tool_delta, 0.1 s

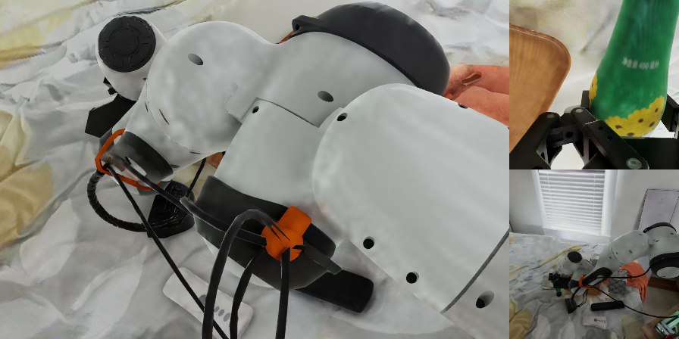R -312 792 770, -19 83 53, -91 -35 22, 64. Camera 862, -15 79 60, 98 18 0

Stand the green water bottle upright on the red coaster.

R458467472490508465461
